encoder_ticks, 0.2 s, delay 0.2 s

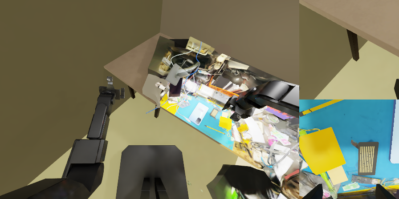R joints -40 67 68 -100 54 66 -29, 426 -418 103, 0 1 -100, 70 71 0, 55. L joints 5 -8 -1 87 0 0 -35, 601 260 78, 83 7 -55, 0 -99 -13, 99. Torso joints 40. Base. Camera 219 26 597, 50 0 -86, 0 -100 0
1593,2810,2818,911,2662,2803,1715,55,2102,1961,2042,3033,2048,2045,1651,99,40,0,0,2048

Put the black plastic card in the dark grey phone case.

1593,2810,2818,911,2662,2803,1715,55,2102,1961,2042,3033,2048,2045,1651,99,40,17,-5,2062
